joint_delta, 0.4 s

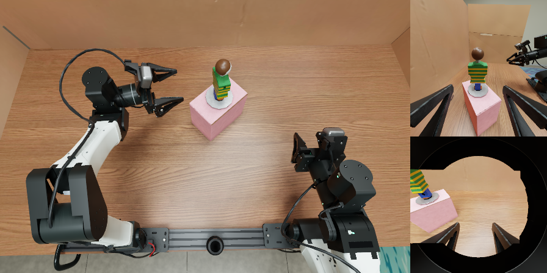R joints 1 27 28 -21 0 0, 254 -247 223, 94 1 -34, 1 -100 -1, 60. L joints 3 99 58 42 80 0, 392 101 273, 21 -98 1, -98 -21 -1, 86. Camera 55 32 784, 35 -1 -94, -3 -100 0

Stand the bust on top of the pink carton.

done
